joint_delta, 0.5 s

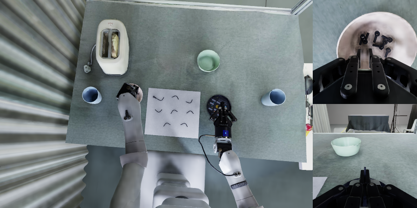R joints -6 -4 24 -71 74 20 -10, 467 -178 60, 99 -2 -17, -2 -100 0, 4. L joints -46 -7 31 -38 -94 49 -70, 468 263 18, 4 -4 -100, 91 -41 5, 18. Camera 298 130 1049, 15 1 -99, 6 -100 0

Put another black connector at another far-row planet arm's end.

R500500500500500500500496 L505498495487494502486501
